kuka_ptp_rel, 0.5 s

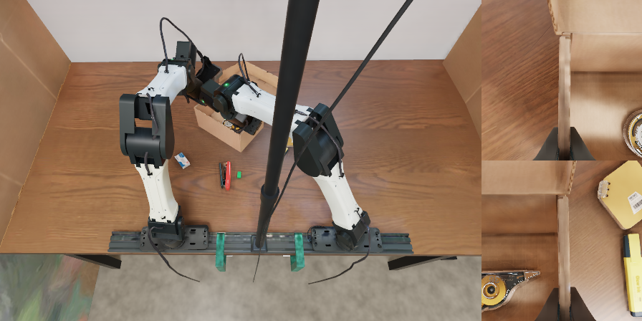R joints 50 128 114 -77 30 86, 343 18 141, 38 -34 -86, -60 -80 5, 6. L joints -7 113 87 -41 17 28, 455 168 131, 36 -31 -88, -59 -80 4, 6. Camera -182 41 890, 46 2 -89, 1 -100 -2

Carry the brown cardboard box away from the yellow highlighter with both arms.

R: PTP_REL {A1 -0.13, A2 -0.25, A3 -0.13, A4 0.18, A5 -0.22, A6 -0.48}
R: GRIP(0.0)
L: PTP_REL {A1 0.02, A2 -0.37, A3 -0.63, A4 0.74, A5 -0.27, A6 0.24}
L: GRIP(0.0)
